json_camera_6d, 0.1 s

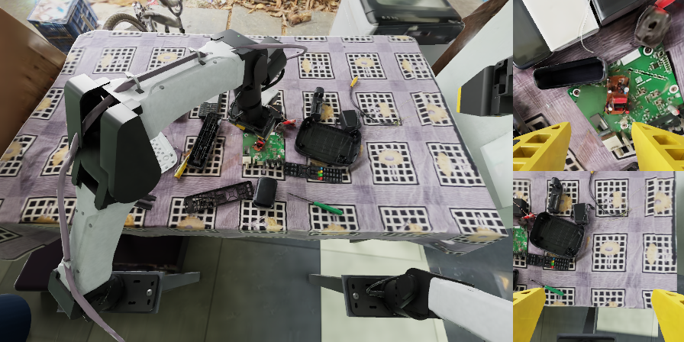R 355 -99 303, 0 -5 100, 100 2 0, 94. L -10 -114 576, 5 32 95, 87 44 -20, 51. Camera 542, 0 -42 -91
{"right": {"position": [0.355, -0.099, 0.303], "rotation": [0.020, -0.999, -0.046, 1.000, 0.020, -0.001], "gripper": 0.094}, "left": {"position": [-0.010, -0.114, 0.576], "rotation": [0.483, -0.838, 0.255, 0.874, 0.443, -0.200], "gripper": 0.051}}

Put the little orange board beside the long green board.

{"right": {"position": [0.355, -0.099, 0.303], "rotation": [0.020, -0.999, -0.047, 1.000, 0.020, -0.001], "gripper": 0.094}, "left": {"position": [0.006, -0.112, 0.572], "rotation": [0.495, -0.835, 0.240, 0.867, 0.456, -0.203], "gripper": 0.050}}
